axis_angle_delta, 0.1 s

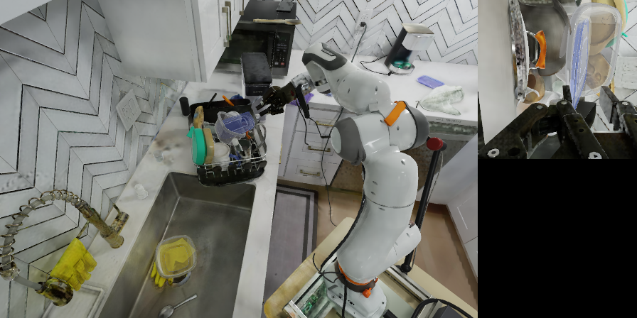R 632 -132 219, 34 83 -45, 23 39 89, 35. Camera 51 477 872, 50 -42 -76, -64 -76 0

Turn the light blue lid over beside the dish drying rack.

position: 0.9 2.5 -1.3; rotation: 0.10 -0.01 1.00 0.5; gripper: 3.5
